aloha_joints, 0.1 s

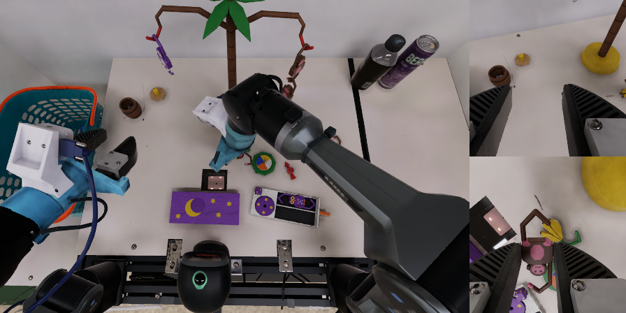R joints 38 110 -87 4 66 -15, 303 -21 83, 4 11 -99, 81 -59 -4, 31. L joints -20 49 -33 6 23 -6, 281 205 203, 80 -22 -56, -28 -96 -2, 47. Camera 140 -27 583, 28 1 -96, 1 -100 -1
[-0.352, 0.848, -0.570, 0.110, 0.406, -0.109, 0.50, 0.665, 1.914, -1.517, 0.068, 1.158, -0.256, 0.33]

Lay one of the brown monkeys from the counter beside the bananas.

[-0.341, 0.844, -0.570, 0.077, 0.425, -0.063, 0.51, 0.764, 2.138, -1.774, 0.055, 1.164, -0.235, 0.27]
